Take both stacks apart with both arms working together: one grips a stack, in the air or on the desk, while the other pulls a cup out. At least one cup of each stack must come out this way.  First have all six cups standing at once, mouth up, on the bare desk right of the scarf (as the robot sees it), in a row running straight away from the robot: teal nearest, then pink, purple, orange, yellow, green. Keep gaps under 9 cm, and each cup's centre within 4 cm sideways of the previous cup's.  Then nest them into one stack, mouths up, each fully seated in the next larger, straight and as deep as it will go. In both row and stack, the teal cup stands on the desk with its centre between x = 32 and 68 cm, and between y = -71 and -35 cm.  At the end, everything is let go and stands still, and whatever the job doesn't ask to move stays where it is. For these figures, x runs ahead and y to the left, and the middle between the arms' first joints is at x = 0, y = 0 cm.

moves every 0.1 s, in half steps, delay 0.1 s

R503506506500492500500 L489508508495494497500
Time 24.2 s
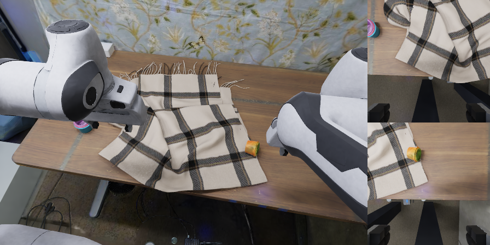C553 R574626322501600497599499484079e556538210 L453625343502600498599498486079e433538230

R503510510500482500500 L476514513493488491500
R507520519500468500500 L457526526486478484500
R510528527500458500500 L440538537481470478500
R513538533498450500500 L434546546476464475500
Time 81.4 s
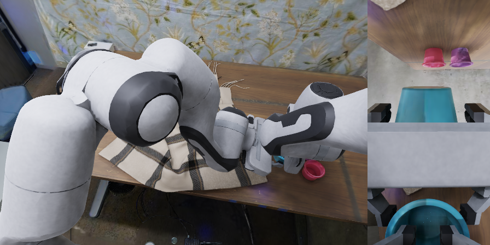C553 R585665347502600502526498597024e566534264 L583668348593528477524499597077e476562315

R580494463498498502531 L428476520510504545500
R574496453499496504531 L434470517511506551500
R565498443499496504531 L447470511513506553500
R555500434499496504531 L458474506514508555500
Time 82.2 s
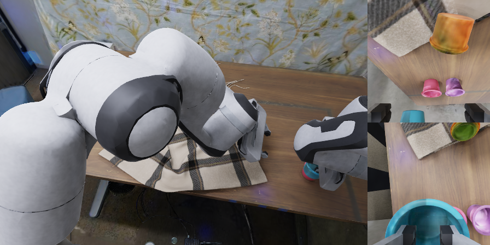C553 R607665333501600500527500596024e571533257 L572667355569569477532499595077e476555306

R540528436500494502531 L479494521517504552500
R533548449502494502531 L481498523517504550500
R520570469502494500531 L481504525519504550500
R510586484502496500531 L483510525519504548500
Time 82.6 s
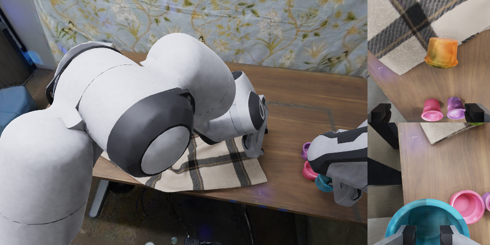C553 R613667324500600500526500597024e572533255 L570668359548586482536499593077e480555302

R507578495500498500531 L486510518513502537500
R506580501496498499531 L488516518511500533500
R507576505496498499531 L488520518511500533500
R507570509498498498531 L487520520511500533500
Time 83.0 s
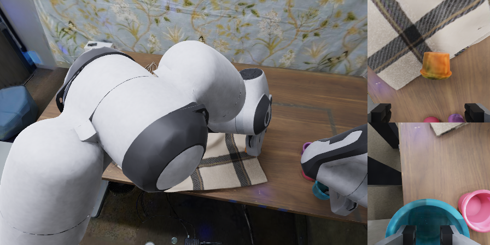C553 R612676321499600501526499597024e573535263 L569670361532594488539498592077e485556299

R512558511498498498531 L490512517508500527500
R516552510497498496531 L492510517508500525500
R516546510498498498531 L490510517510500527500
R513542508500498498531 L488510518510500527500
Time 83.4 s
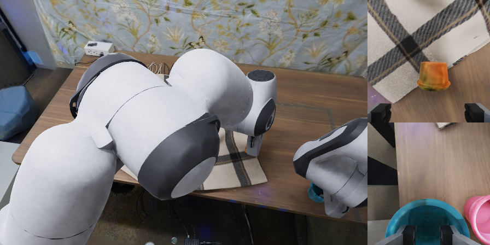C553 R612682321499600500525500597024e574538271 L568673363520598492542499591077e488558298

R513542508500500498531 L490508517510498527500
R513536506500500498531 L492504513507498521500
R511538507500500498531 L492504515509498523500
R511538507500498498531 L488504516510498525500
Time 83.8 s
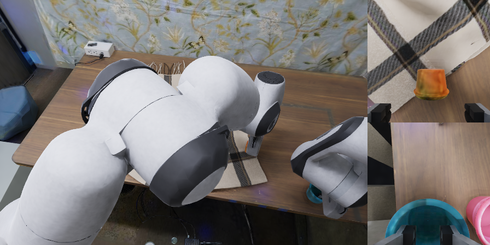C553 R612685321499600500526500597024e575539275 L567675364511599496544499590077e491561297

R511538507500498498531 L488504516509496523500
R511532505500498498531 L490500514506496517500
R511528505498500498531 L491496511506496513500
R511524507500500498531 L491494509504496512500
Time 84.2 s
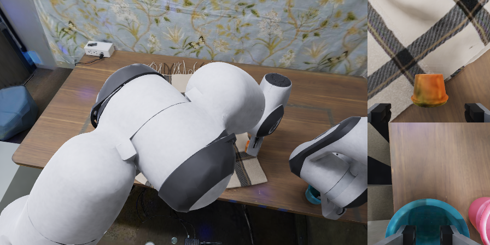C553 R612687321499600500525500597024e576540277 L567677365504600498545500589077e494563296

R511522507500500498531 L489490510503494510500
R511520507500500498531 L489488508503494508500
R509520505498500500531 L489488508505494507500
R506516503498500500531 L492490503503496508500
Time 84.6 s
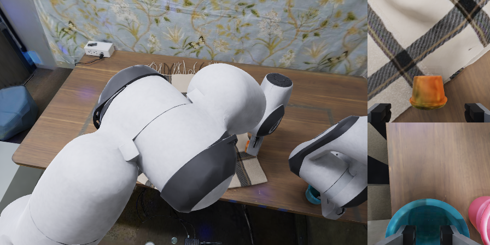C553 R613688322500600501525500597024e576541279 L567677366502600499544500590077e494563296

R504510501500500500531 L496492501
R502502502500500500531 L498494498
R500496500500500500531
R498496498500500500531
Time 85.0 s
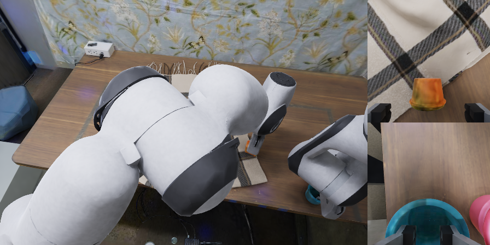C553 R614690323500600500525500597024e577543281 L566676367499600500543500590077e495563295

R498496498500500500531
R498496498500500500531
R498496498500500500531
R498496498500500500531
R498496498500500500531
R498496498500500500531
R498496498500500500531
R498496498500500500531
R498496498500500500531
R498496498500500500531
R498496498500500500531
R498496498500500500531
R498496498500500500531
R498496498500500500531
R496498499500500500531
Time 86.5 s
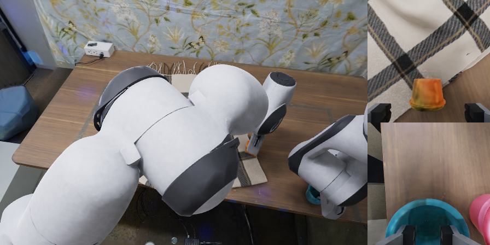C553 R614690322500600500525500597024e577543281 L566676367499600500543500590077e495563295

R498498498500500500476
R498496498500500500476
R498496500500500500481
R500498500
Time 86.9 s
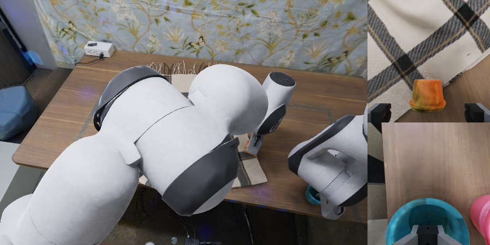C553 R614690322500600500525500597000e576543281 L566676367499600500543500590077e495563295

hold
hold
R500500500
hold
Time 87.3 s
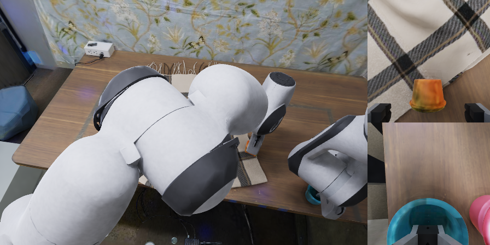C553 R614690322500600500525500597000e576543281 L566676367499600500543500590077e495563295

hold
hold
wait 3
R500476502 L500524500
R500452502 L498546500500498498500
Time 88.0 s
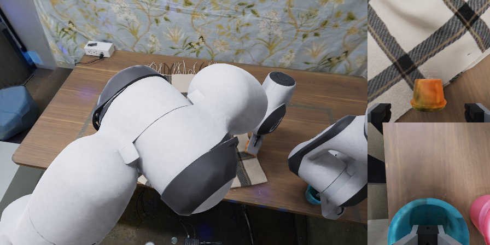C553 R614690322500600500525500597000e576542280 L566676366499600500543501590077e494563295

R503424504 L498560502
R503404506 L501568506
R501400504 L505568509
R507404509 L510564511
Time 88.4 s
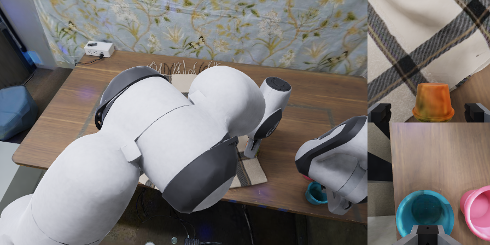C553 R615681323501600498525502597000e574538272 L564681365499600499543501590077e495564296

R512416514 L514556510
R517430518 L514548510
R519444520 L516542512
R521460519 L516534514
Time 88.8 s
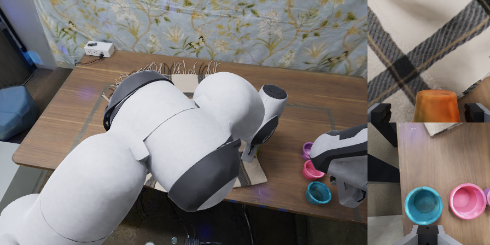C553 R616668324500600500525501597000e573534258 L563687365498600499543501590077e496567298

R523470519 L518528514
R523476517 L518522514
R520478515 L518520514
R520478513 L518520514
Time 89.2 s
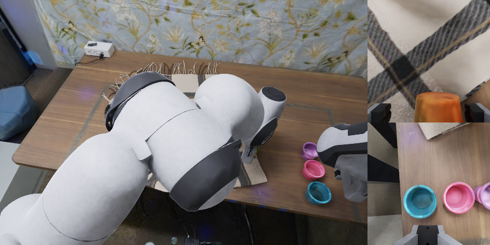C553 R618664326499600500525500597000e573533254 L563689365498600499543501590077e497568298

R520478513 L518520514
R520476511 L518518514
R520476511 L516516510
R517482510 L509510507
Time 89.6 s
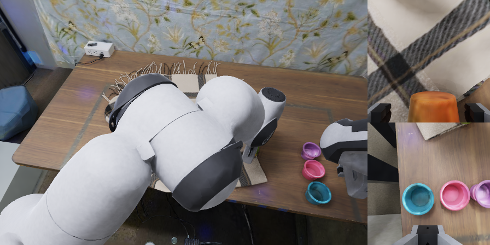C553 R619661328499600500525501597000e573533253 L564690366500600500543500590077e498570298

R515486508 L505502503
R513492506
R513494504 L498492500
R513494504 L496492499
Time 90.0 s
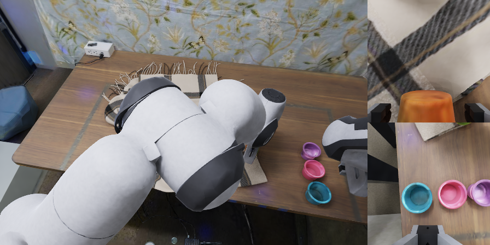C553 R620660328499600500525500597000e573533252 L566692367500600500542500591077e499572299

R513494504 L494494499
R511496505 L494494497
R506498503 L495494497
L495494497
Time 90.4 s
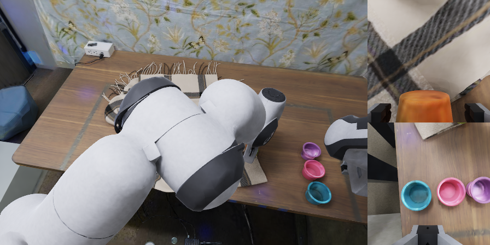C553 R621659328500600500526500597000e573533252 L566692367501600500542500591077e499572299

L495494495
L495496495
L497496494
L495496495
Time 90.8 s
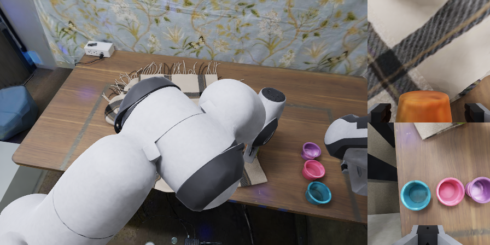C553 R621659329500600500525500597000e573533252 L566692367501600500542500591077e499572299

L495496495
L495498495
L495498495
L497500494
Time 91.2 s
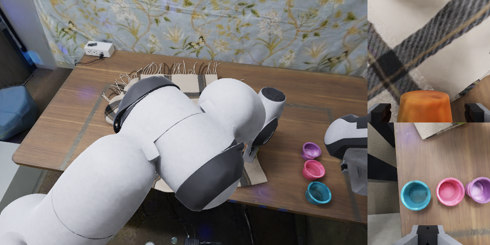C553 R621659329500600500525500597000e573533252 L566691367501600500542500591077e499571299

hold
hold
hold
hold
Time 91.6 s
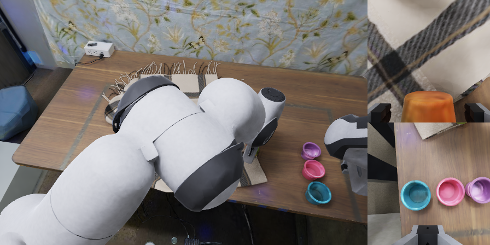C553 R621659329500600500525500597000e573533252 L565691366500600499542500591077e498571299

hold
hold
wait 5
R500498502502500500506 L502500502500500502495
L500500502500500502495
